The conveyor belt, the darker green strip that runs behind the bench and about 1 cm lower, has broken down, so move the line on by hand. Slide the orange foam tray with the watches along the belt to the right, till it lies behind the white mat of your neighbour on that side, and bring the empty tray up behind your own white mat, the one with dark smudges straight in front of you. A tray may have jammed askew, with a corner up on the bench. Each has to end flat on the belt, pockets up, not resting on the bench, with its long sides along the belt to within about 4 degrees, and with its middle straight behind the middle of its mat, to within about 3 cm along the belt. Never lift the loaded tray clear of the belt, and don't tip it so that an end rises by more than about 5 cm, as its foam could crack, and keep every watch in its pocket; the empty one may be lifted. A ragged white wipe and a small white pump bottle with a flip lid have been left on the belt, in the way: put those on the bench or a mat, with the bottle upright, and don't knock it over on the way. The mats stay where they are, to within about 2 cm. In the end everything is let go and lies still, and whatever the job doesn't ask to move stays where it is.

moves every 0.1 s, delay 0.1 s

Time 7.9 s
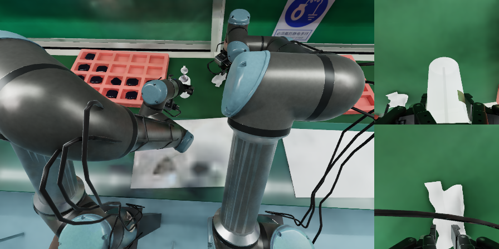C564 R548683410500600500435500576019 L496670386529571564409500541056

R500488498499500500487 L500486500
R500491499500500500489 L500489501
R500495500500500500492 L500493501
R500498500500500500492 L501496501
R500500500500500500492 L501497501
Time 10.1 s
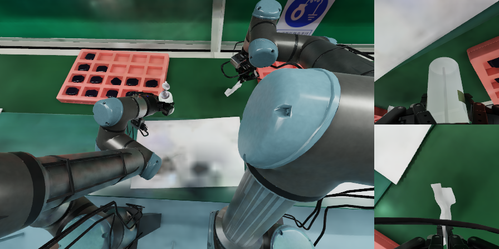C564 R561660379500600500446500584008 L475659354543571556421500561056

R543496403500523500492 L411502451501528500490
R543497403500523500492 L406502460501528499490
R542501403500523500492 L402502469501527499490
R541504402500522500492 L400501477501526498490
R536518404500518500492 L404500482501524498490
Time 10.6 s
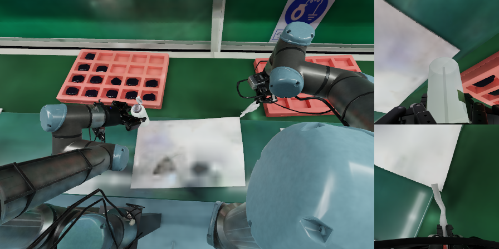C564 R574658351500600500467500595008 L448660340556572541442500581056

R532532405500514500492 L410500485501523498490
R524541415500509501492 L427504488501518498490
R518546425499505501492 L443510490500514498490
R513541439 L462516493500509499490
R509535452 L476521495500506499490
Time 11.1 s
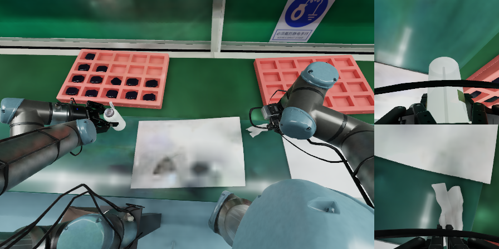C564 R583666324500600500481500598008 L424661337565571528461500592056

R506528463 L487523497500503499490
R504522471 L493524498
R503515480 L496518499
R502510487 L498513499
R501506492500500500540 L499509498499500500532
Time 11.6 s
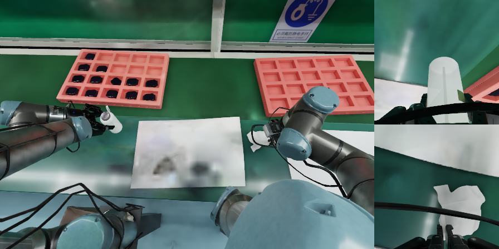C564 R585674313500600500481500598008 L419667336566571525464500593056

R500504496500500500540 L500506498499500500532
R500503497500500500540 L500505498499500500532
R499502498500500500540 L500504499500500500532
R499502499500500500539 L500503499500500500526
R500501499500500500524 L500502499500500500510
